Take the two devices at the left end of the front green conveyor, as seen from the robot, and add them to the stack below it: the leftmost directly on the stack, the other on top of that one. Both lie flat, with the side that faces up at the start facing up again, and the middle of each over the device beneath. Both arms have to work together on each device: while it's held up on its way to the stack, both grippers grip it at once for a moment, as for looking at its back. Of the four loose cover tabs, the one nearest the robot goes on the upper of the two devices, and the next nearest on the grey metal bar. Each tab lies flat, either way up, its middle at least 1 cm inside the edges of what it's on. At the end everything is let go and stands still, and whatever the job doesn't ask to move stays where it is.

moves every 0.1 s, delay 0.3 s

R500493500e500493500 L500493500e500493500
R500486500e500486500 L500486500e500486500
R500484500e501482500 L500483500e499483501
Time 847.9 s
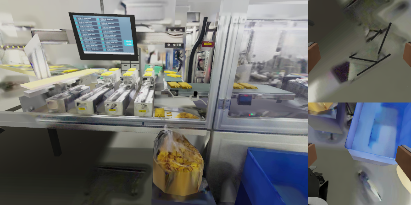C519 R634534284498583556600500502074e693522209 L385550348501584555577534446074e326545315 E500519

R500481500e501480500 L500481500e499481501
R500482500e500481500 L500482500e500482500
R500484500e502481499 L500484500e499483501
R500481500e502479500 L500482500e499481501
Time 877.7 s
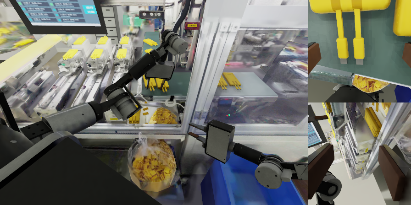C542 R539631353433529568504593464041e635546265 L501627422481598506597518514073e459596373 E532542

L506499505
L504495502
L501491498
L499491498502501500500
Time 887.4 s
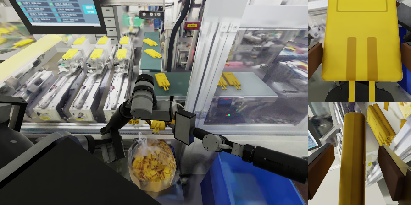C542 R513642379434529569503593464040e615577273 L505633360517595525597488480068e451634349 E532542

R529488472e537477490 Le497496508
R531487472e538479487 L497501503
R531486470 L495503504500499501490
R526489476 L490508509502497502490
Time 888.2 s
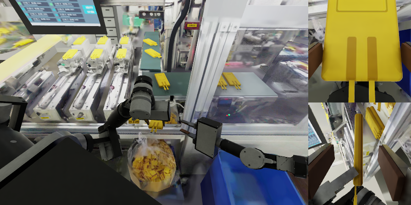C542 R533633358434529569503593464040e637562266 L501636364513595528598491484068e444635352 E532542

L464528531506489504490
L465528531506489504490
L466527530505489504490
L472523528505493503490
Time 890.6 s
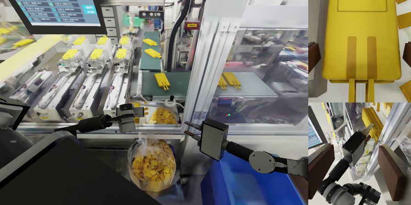C542 R536632356434529569503593464040e640560264 L468669408498581559600501502074e394643355 E532542

hold
hold
hold
L500497498
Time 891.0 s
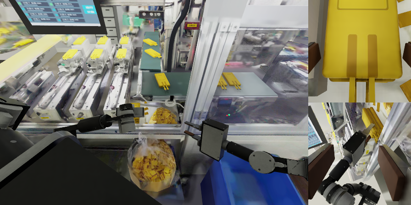C542 R536632356434529569503593464040e640560264 L468669408498581558600500502074e393643355 E532542

L500494496
L502487492
L503482489499500500500
L510478485495499500500
L516474481492498499500
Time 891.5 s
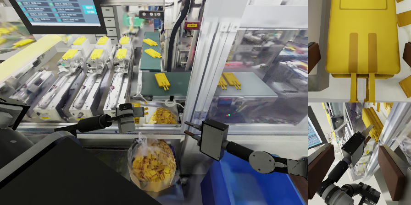C542 R536632356434529569503593464040e640560264 L468666406498581558600501502074e396642356 E532542

L521466482493497498500
L522460483493497499500e556490507
L521453492495498499500e553482512
L520448500
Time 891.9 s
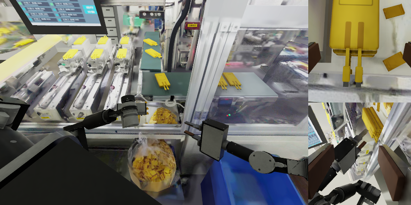C542 R536632356434529569503593464040e640560264 L474655398496586550600501506074e410640359 E532542

L518446504500499499500
L516448504
L517456510499499499500
L518465517498498499500
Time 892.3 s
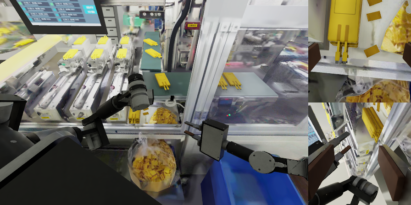C542 R536632356434529569503593464040e640560264 L481633396495589546600501509074e430631364 E532542

L519475525494498499500
L521483533491497499500
L522489540490496499500
L524492546489497498500
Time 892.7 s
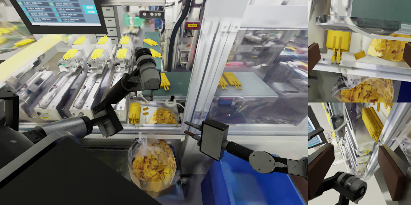C542 R536632356434529569503593464040e640560264 L489618403495591541599500511074e442616371 E532542

L523494545489497498500
L522494543490496498500
L525498535493497499500e514457509
L527501527496499500500e517460503
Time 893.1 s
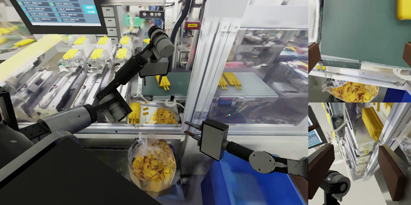C542 R536632356434529569503593464040e640560264 L500615422496597525599500517074e449600377 E532542

L523503518
L522504512
L515503506
L509501503
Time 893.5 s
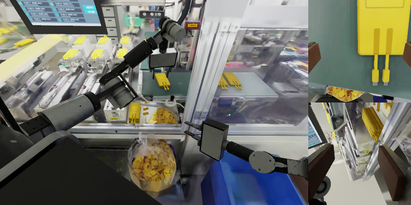C542 R536632356434529569503593464040e640560264 L512616435496598517598500520074e455585379 E532542

L504500502
hold
hold
hold
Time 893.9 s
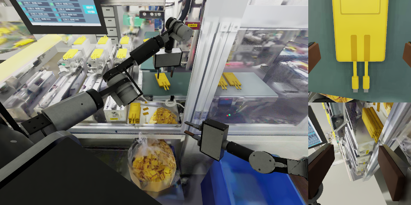C542 R536632356434529569503593464040e640560264 L516617437496598517598500520074e460581378 E532542

L500504499
L500507499
L500513497
L499518496
L499517497
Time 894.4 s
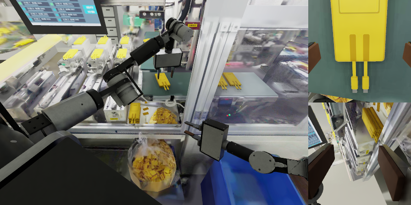C542 R536632356434529569503593464040e640560264 L516618437496598517598500519074e460582377 E532542

L500514498
L500511499
L499510500
L499509500
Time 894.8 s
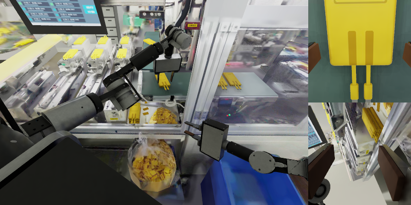C542 R536632356434529569503593464040e640560264 L516625435496598517598500519074e458587377 E532542

L500508500
L500504500499499500482
L500501500499499500482
L500499500500500500489
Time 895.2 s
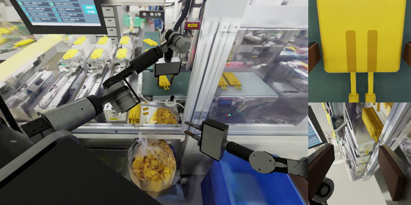C542 R536632356434529569503593464040e640560264 L516629435496598517598500519074e458589376 E532542

L500500500500500500489
L500500500500500500489
hold
hold
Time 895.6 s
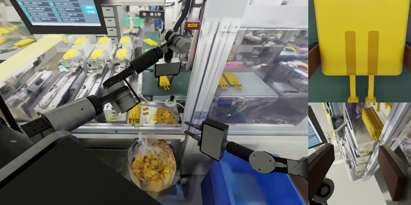C542 R536632356434529569503593464040e640560264 L516629435496599517598500520068e456588377 E532542

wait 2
Le489493508
Le480484516
L498499502e479479516
L498499502e481477515
L499501502e480472515
L495493509e478465516
L494502505e470449521
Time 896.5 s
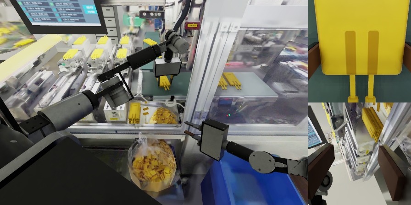C542 R536632356434529569503593464040e640560264 L517629434497599516598500519068e451581382 E532542

L490498506e480457513
L493495507e485461508
L494504503e485451508
L490497506e492471504
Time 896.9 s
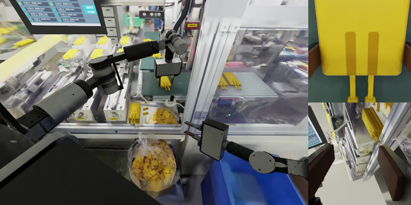C542 R536632356434529569503593464040e640560264 L517628435496599517598501518068e446570386 E532542

L485502509501497502490e486460507
L487502509500496501490e488473505
L486495511502497501490e490485504
L487495512502497500490e490489504
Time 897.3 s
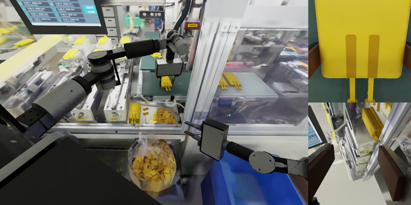C542 R536632356434529569503593464040e640560264 L519630433498599516599499517068e445565387 E532542

L492499506
L500500500
hold
hold
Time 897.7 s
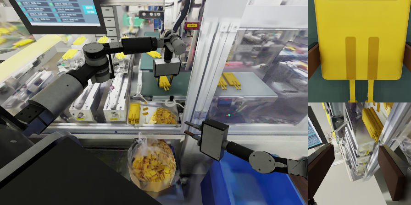C542 R535632356434529569503593464040e640560264 L516630435497599517598500520068e443560388 E532542

L500496500
L500492500
L496485498
L492479496
L485477492
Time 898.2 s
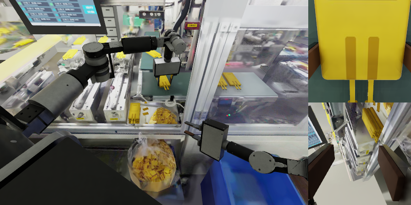C542 R536632356434529569503593464040e640560264 L516628435497599516598500520068e441558388 E532542

L479476487
L483481481499503499490
L489487475498505498490
L497494465496509496490
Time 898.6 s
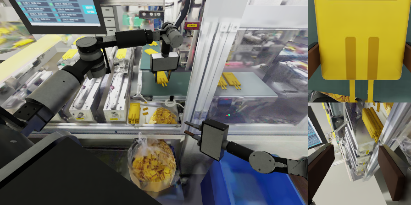C542 R536632356434529569503593464040e640560264 L510618431496599516598500520068e435554390 E532542

L503499457495512495490
L504501449494514494490
L505501444493516494490
L505501443493516494490
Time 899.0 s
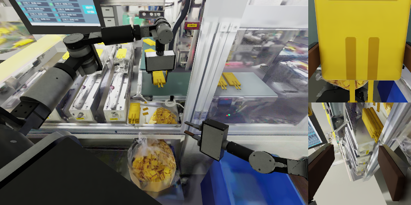C542 R536632356434529569503593464040e640560264 L508615416504599511600496506068e424554393 E532542

L506501442493516494490
R498501502 L505503445493516494490
R495502504 L504503448493515494490
R490504509 L499512455494509498490
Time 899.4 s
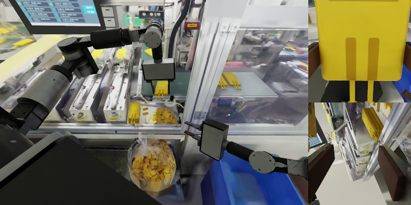C542 R536632356434529569503593464040e639560264 L510615390514599498597486483068e418558394 E532542

R487506513 L495520462495503502490
R482508518499499500500 L491528467495498505490
R479509521 L488533473496494507490
R481507518 L490529479497495507490
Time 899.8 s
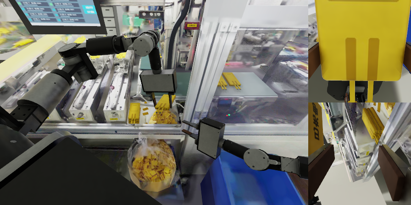C542 R532634360434529569503593464040e635562266 L510620370517598486593480471068e417564394 E532542

R484506514e486518505 L492523483497496505490
R489504510e492515502 L495515488498497503490
R494502506 L497509493499499502490
R497502503 L499504497
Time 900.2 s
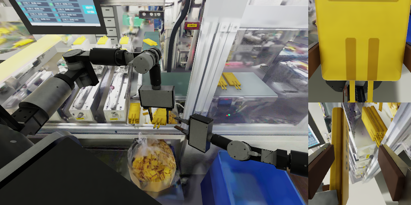C542 R524637368433530568504593464040e628568269 L505632360509598482597487479068e418569394 E532542

hold
hold
hold
hold
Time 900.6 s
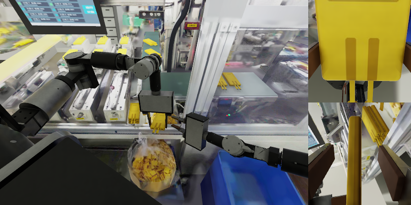C542 R523638370433529568504593463040e626571270 L505634358507598481597489480068e419571394 E532542

R498501502
R495502505
R489504511
R484506516
R483506517
R483506517501500500500
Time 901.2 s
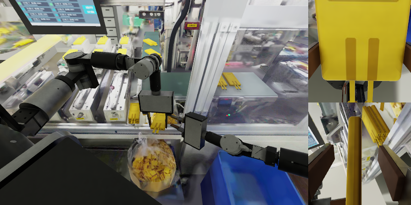C542 R520639373433530568504593464040e623574271 L505634358507598481597489480068e419571394 E532542

R487504512
R492503507
R497502503500500500469
R499501500500500500469
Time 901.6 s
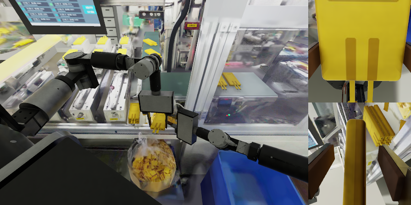C542 R514641379433529568504593464040e616579272 L505634358507598481597489480068e419571394 E532542

R500500500500500500489
R500500500500500500493
R500500500500500500493
R500500500500500500493
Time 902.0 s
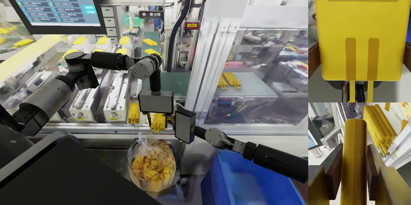C542 R513641380433529569504593464017e614581273 L505634358507598481597489480068e419571394 E532542

hold
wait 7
L500500500500500500514
L500500500500500500507
hold
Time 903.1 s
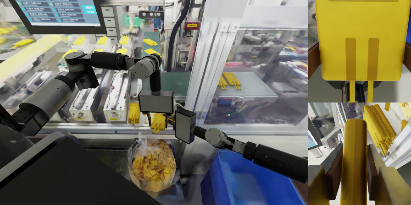C542 R513641380433529569504593464017e614581273 L505634358507598481597489480068e419571394 E532542

hold
hold
hold
L500500500501500500500
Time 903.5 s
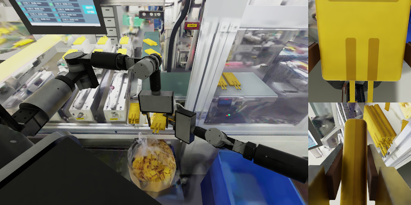C542 R513641380433529568504593464017e614581273 L505634358507598481597489480074e419570394 E532542

L500500500503499500500
L500500501506499499500
L500500501509499498500
L500499501512499497500
L500498502515498497500
L500498502516498497500
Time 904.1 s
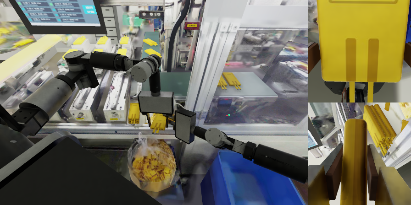C542 R513641380433529568504593464017e614581273 L505634359509599490597489481074e420569394 E532542

L501499501515499497500e513503498
L501499501513499498500e513507497
L501499499510499498500
L500500500506499498500
